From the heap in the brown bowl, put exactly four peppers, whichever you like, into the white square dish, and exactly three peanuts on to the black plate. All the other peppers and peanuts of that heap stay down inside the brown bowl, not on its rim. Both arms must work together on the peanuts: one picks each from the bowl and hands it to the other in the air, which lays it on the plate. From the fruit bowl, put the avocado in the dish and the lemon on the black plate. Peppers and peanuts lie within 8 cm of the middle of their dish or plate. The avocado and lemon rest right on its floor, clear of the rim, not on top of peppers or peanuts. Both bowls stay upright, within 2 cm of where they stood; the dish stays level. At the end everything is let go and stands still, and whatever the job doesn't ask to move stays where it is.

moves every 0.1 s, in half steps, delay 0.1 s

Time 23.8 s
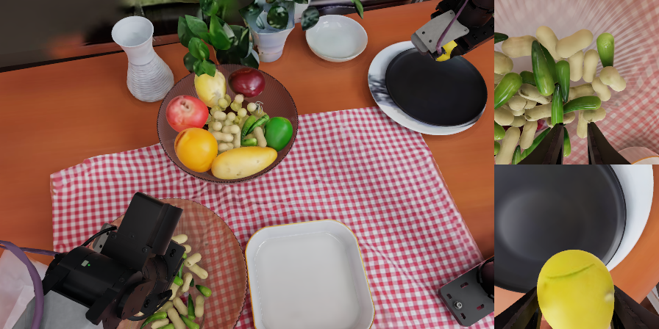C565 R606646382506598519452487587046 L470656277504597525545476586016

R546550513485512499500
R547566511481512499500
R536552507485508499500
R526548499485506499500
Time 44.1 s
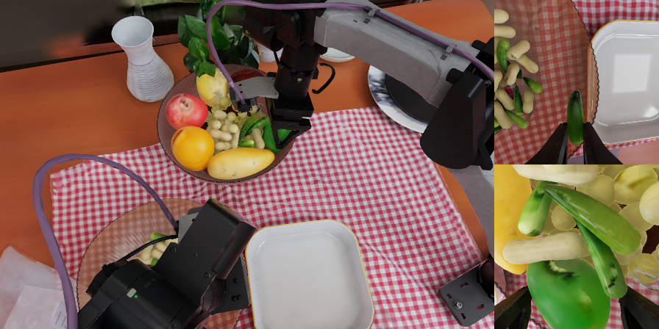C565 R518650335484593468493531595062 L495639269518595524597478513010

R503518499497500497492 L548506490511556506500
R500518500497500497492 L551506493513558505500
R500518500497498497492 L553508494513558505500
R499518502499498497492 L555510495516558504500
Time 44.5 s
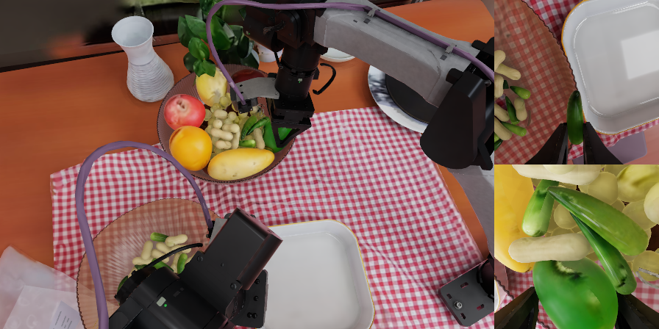C565 R519650334484593467494532595051 L501640266520596522597484482010

R499518504499498497492 L556512497516558504500
R499518504499498497492 L556516499516556502500
R499518504499498497495 L558518500516556502500
R499514504501498498495 L558522500517556500500
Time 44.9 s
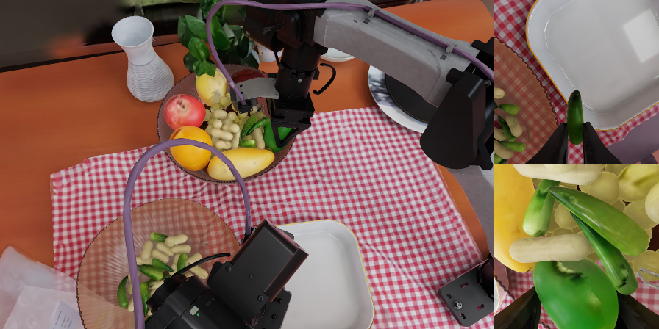C565 R519650334484593467494532595048 L508643264522595520589489456010

R499512504501498498506 L560524499517558500500
R499510504 L560524499518558498500
R499510504 L559526496517558500500
R499510504 L559528496517558500500
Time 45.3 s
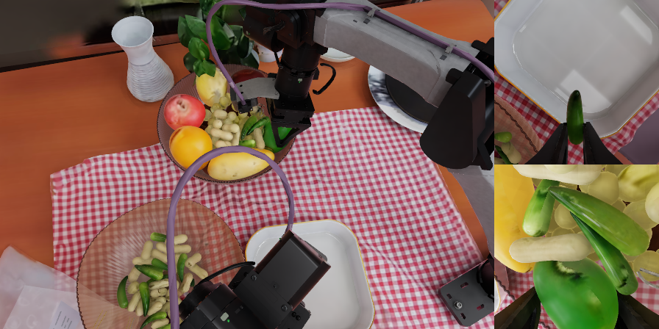C565 R519650334484593467494532594048 L514646262524595520576494435010

R499508504 L560532494517558500500
R498488506505498504500 L558546494512558502500
R498468506508498507500 L556558493509556503500
R498446506513498511500 L543574494502542505500
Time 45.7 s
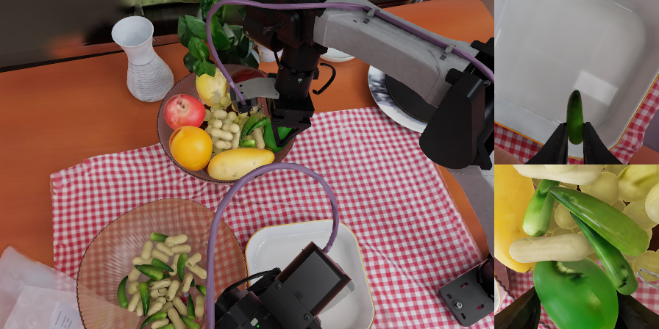C565 R519650334484593467494532594048 L521653260526595517553501415010

R498424506517498517500 L527584495497528508500
R498412506519498518500 L518574498495518507500
R501394503522498521500 L515554501497510503500
R504384500523500524500 L515532501498506499500
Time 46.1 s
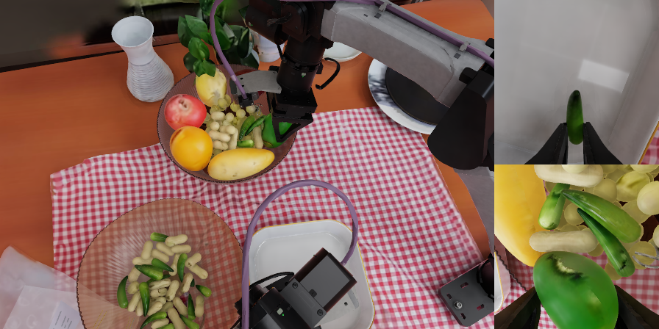C565 R518645335480594471492528596048 L522666258520597510540501408010

R505400498520500520500 L518514504500504496500
R504434500515498512500 L518510504500504494500
R502472501507500505500 L516512502
R501492503 L513514500500502496516
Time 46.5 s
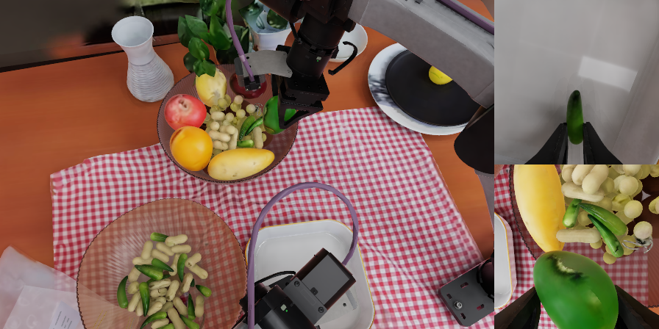C565 R518633334473594478490520597048 L523668258519598509539501408010

R501494503 L513514500500502496516
R501494503 L511514500499502497511
R501494503 L511512498
R501494503 L515486501503502492508
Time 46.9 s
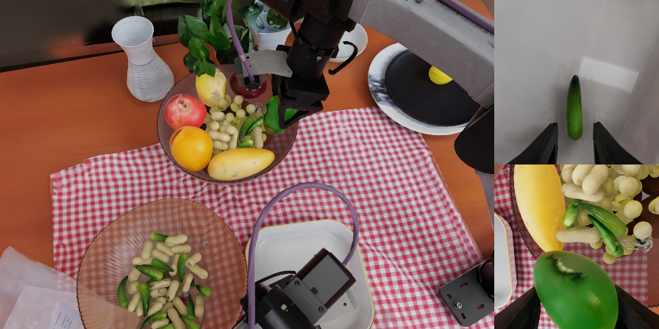C565 R518633334473594478490520597048 L523669258519598509539501408025

R501494503 L519462507507502488508
R501494503 L519460507507502488505
R501494503 L521444508510502485500
R501494503 L523430508511502481500
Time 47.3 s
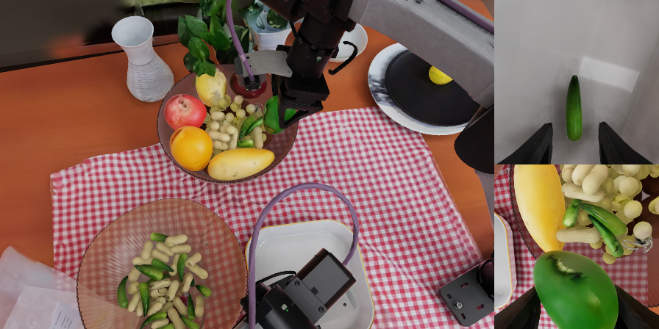C565 R518633334473594478490520597048 L523669258519598509538501408033

R501494503 L524420511512502479500
R501494503 L523424508511502481500
R501494503 L519438507511502483500
R501494503 L517448506507502486500
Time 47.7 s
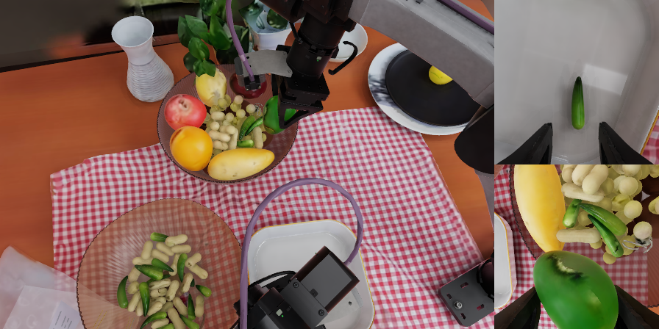C565 R518633334473594478490520597048 L524662259524596513539503408033

R501494503 L518450504507502486500
R501494503 L518450504507502486500
R501494503 L518446504508502484500
R500494500 L517444506510502485500
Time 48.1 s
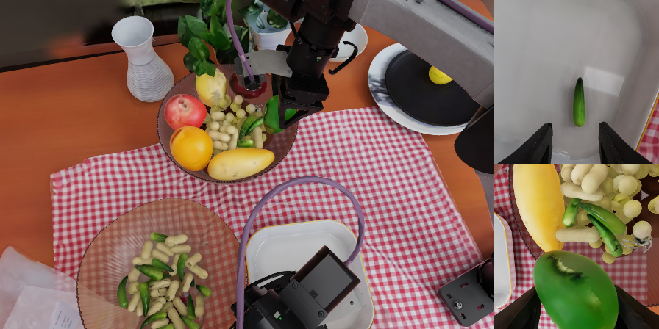C565 R519633335473594478490520598048 L524660259525596514539504408033

R500494500 L518450504507502486500
R500494500 L516460504507502488500
R500494500 L516466504506502489500
R500496500 L514468503506502489500
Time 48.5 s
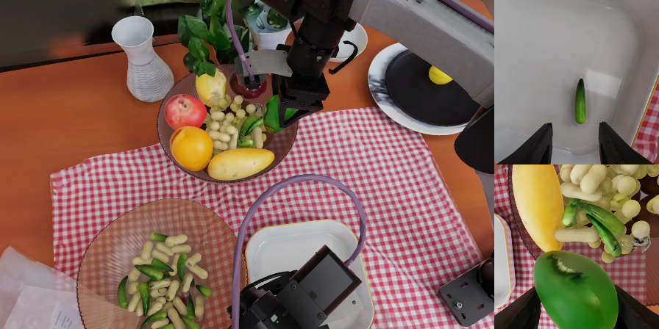C565 R518633335473594479490519598048 L525657260527595516539504408033

L514468503506502489500
L514468503506502489500
L516468504506502489500
L514468503506502489500
L514470503504502489500
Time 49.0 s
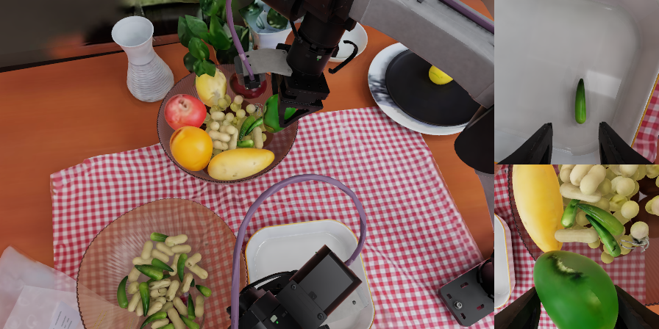C565 R518633335473594479490519598048 L525657260527595516539504408033

L514474503503502491500
L514478503503502491500
L514478503503502491500
L514478503503502491500
L512478502503500491500
L513478505505500491500
L511478504505500491500
L511478504503500491500
L511478504503500491500
L512478502503500492500
L512478502503500492500
L512478502503500492500
L502474505503496492495
L493468506501490492495
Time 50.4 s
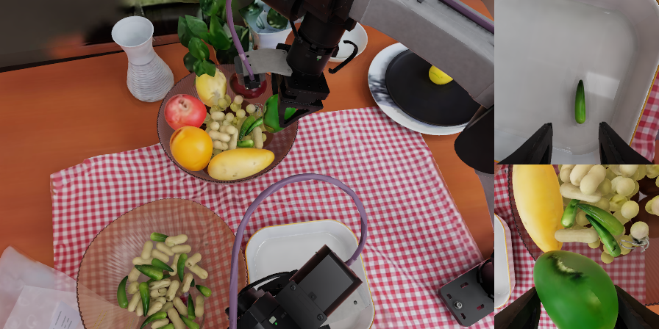C565 R518633335473594479490519598048 L525656260528595516538504408032

L469458510497476490492
L446452512493462491492
R506500485 L423452512486450493494
R509502469 L412458514482444496500
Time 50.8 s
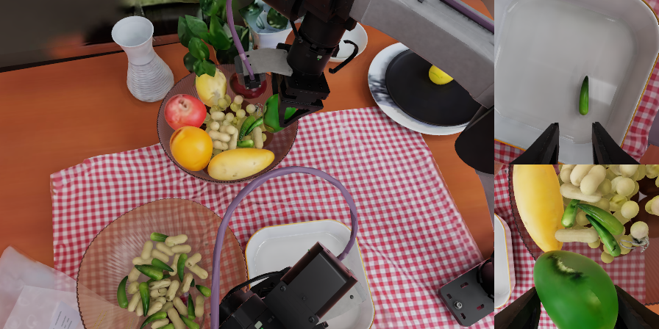C565 R519633335473594479490519598048 L522649261530593519547503412022

R514504445501498503500 L416474507480448497500
R510504431504498506500 L425486500479452499500
R507504430505500508500 L435494497481458499500
R503508435507502511500 L439502497483460500500
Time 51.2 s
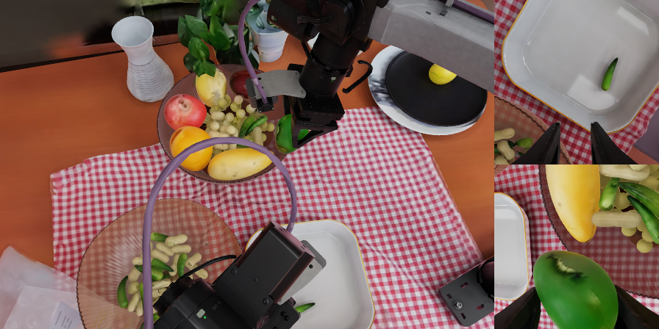C565 R523634326475594476489521597048 L512643264528594521565497424021

R499514438507504511500 L439506497484462498500
R503522435505504510500 L437508498484460496500
R493516461505504508500 L454508498488470498500
R493518461504504508500 L455512500490470498500
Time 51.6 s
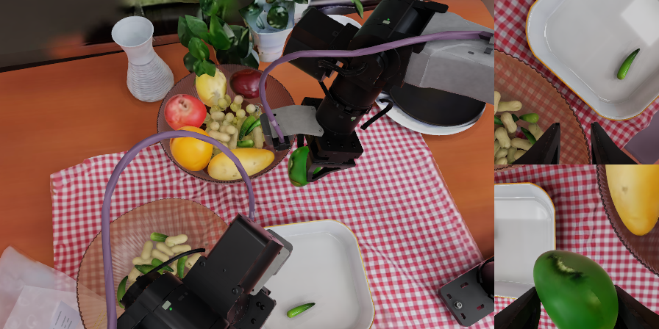C565 R528636310474594477486520597048 L502642265524595519579492439021

R494522457503506510500 L455518500491470497500
R507534436502504507500 L444524501488464498500
R500520453502504507500 L457516506492472497500
R493516457503506510500 L462520510493470495500
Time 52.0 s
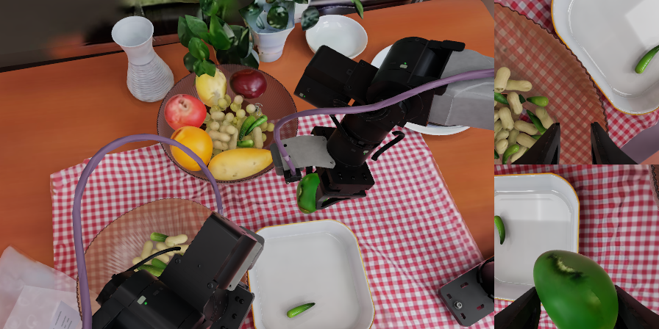C565 R531639302473593477486519597048 L496645265522596518586490449021

R493522457503506510500 L461528507493470495500
R502534437500506506500 L449538505489464496500
R498522454500504506500 L459528506492472497500
R494522459500506506500 L471544502489478500500
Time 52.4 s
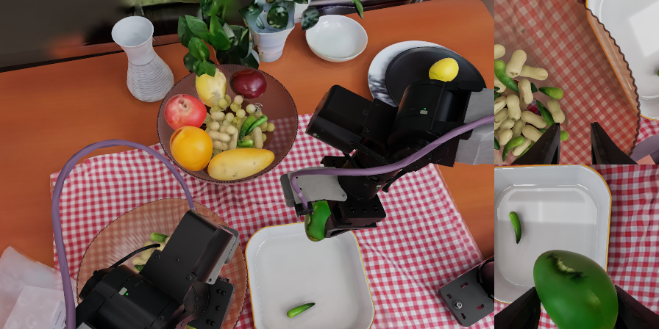C565 R534643290471593477484519597048 L488649266519597516593488464021

R494526457500508506500 L482562498486484503500
R503538439499506504500 L477588492478484507500
R499528457499506504500 L479584492480488508500
R495542475498508495500 L482566491483490506500
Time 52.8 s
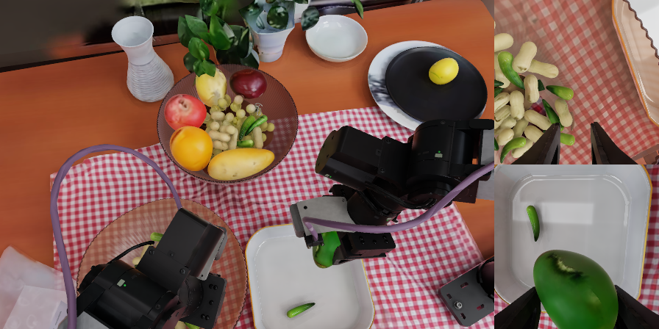C565 R537648280471593477483519597048 L486654267517598513595487471021

R492558488496508488500 L488538493490492503500
R499574485495506479500 L493524495493494502500
R500564489496504482500 L493524495495494502500
R500558496496504482500 L493524495493496502500
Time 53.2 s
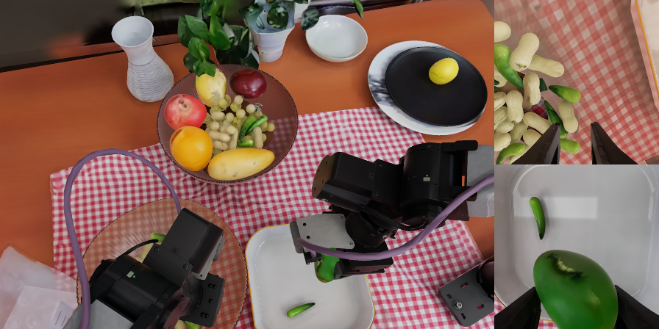C565 R538654277476594475486522597048 L485658266515598510596488473021

R497550501497504484500 L493524495493496502500
R497554501496504482500 L491524495495496502500
R500552500495504483500 L491524495495496502500
R500544500497502486500 L491524495495496502500
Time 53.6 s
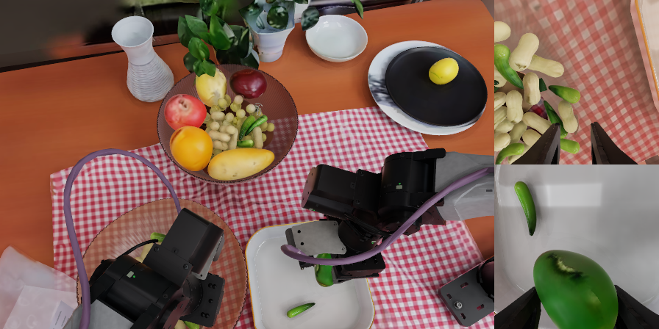C565 R539660276482595474488524596048 L485658266516598510596488473021

R497532501497502490500 L491524495493496502500
R498530499497502490500 L491524495492496504500
R500530500497502490500 L491524495492496504500
R501532498498502489500 L491522495495496502500
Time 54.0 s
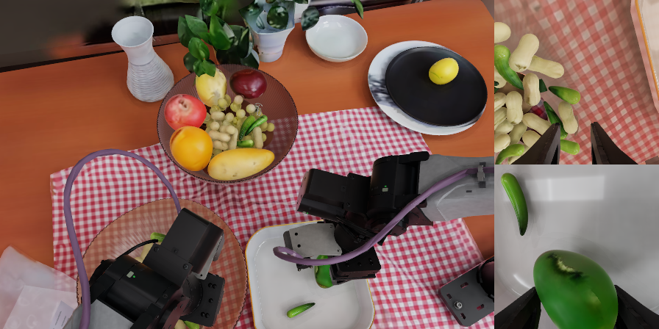C565 R540664276487595473490526596048 L485658266516598510596487473021

R501530498498502489500 L491520495495496502500
R503528499497502490500 L491520495495496502500
R500526500497502490500 L491518495495496502500
R500522500498502493500 L493518495495496502500
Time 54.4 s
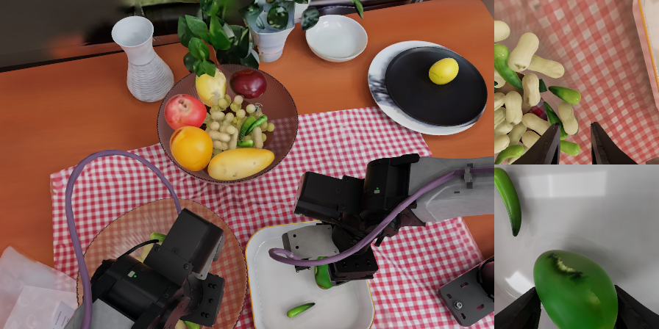C565 R540666276489595472490527596048 L485659266516598510596488474021

R500522500498502493500 L491518495495496502500
R497518501498502493500 L491518495495496502500
R498518499498502493500 L493518495495498502500
R498516499498502493500 L493518495495498502500
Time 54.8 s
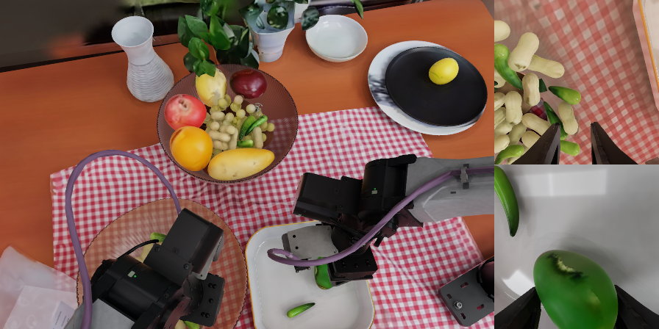C565 R540667276490595472491527596048 L485659266516598510596488474021

R497514501 L493518495495498502500
R497514501 L491518495495498502500
R497514501 L491518495495498502500
R497514501 L493518495495498502500
R497514501 L493518495495498502500
R497514501 L493516495
R497512501 L493516495
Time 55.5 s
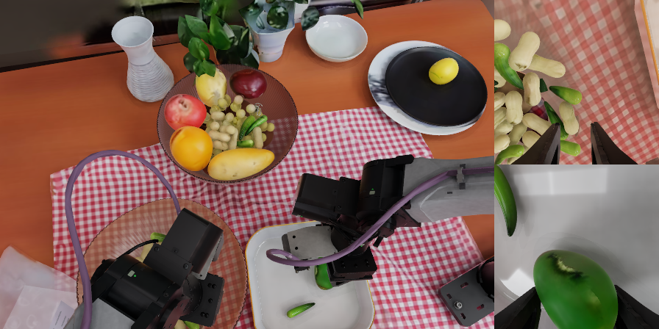C565 R540667276491595472491528596048 L485659266515598510596488474021

R497512501 L493516495
R500512500 L493516495
R500512500 L493516495
R500512500 L495516496
R500512500 L495516496
R500510500 L495514496
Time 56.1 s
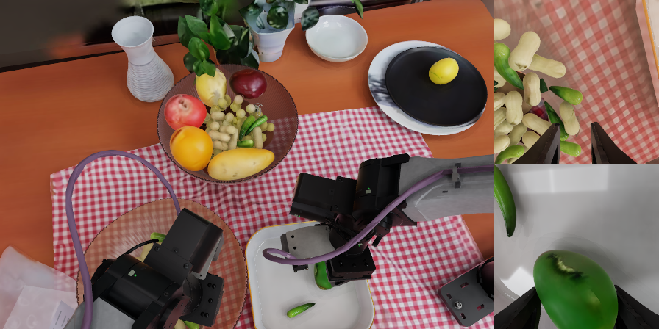C565 R540667276492595471492528596048 L485659266515598509596488474021

R500510500 L495510496
R500510500 L495508496
R500510500 L497508497
R500510500 L497508497
R500510500 L497508497
R500510500 L497508497
R500510500 L499506497
R500510500 L499506497
R500510500 L499506497
R500510500 L499504497
R500510500 L499504497
R500510500 L499504497
R500510500 L499504497
R500510500 L499504497
R500510500 L499504497
R500510500 L499504497
R500510500
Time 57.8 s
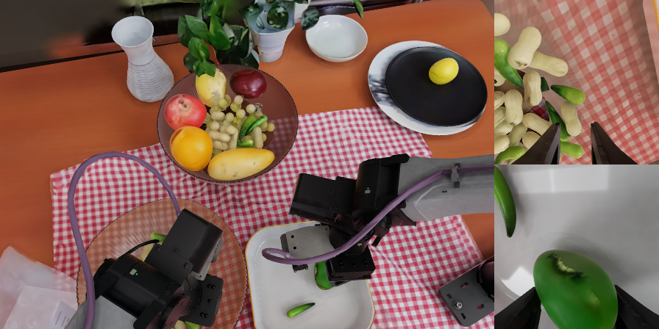C565 R540667276493595471492528596048 L484661266514599508596488475021

R500510500
R500510500
R500512500500500500518 L502504501
R502512501500500500518 L502504501
R502510501500500500511 L503504499
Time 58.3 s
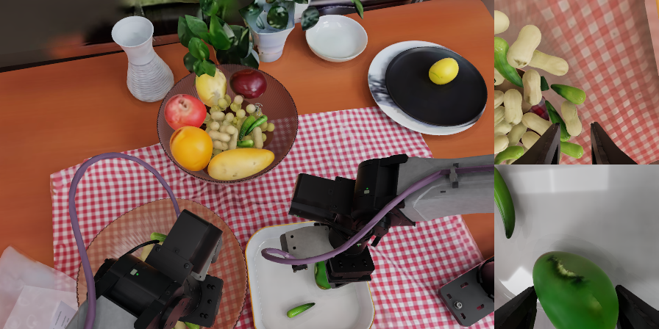C565 R540668276493595471492528596054 L484661266514599508596488475021

R504502500 L504504500
R497476501503500510500 L504502500
R490452503506500519500 L504502500500500500500
R483424505508500531500 L504502500
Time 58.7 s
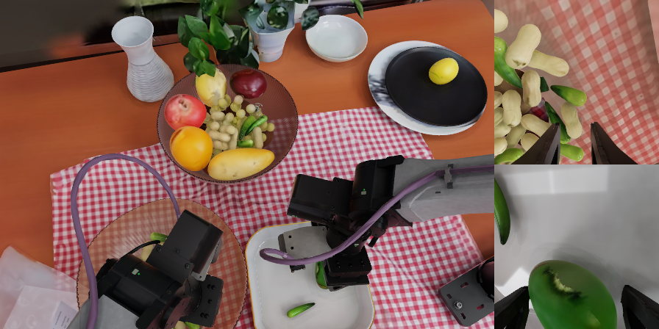C565 R539668276491595472492528596065 L484662266514599508596488476021

R481402506511500538500 L505500498
R483408505510500536500 L504500500
R490424503505502525495 L504498500
R496438500503502514495 L504498500
